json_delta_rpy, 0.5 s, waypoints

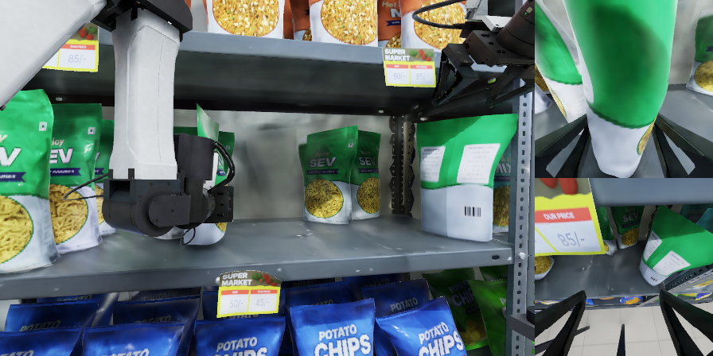R 204 -322 274, 83 -3 -55, -4 -100 0, 98. L 386 113 89, 100 -3 -8, -3 -100 -2, 73. Camera -150 64 156, 99 -16 -3, -16 -99 0

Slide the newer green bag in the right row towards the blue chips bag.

{"right": {"position": {"x": 2.4, "y": -6.8, "z": -10.2}, "rotation": {"roll": 0.0, "pitch": -0.5, "yaw": -3.1}, "grip": 0.94}, "left": {"position": {"x": -0.9, "y": -1.2, "z": 5.2}, "rotation": {"roll": -0.6, "pitch": -1.1, "yaw": 0.0}, "grip": 1.00}}
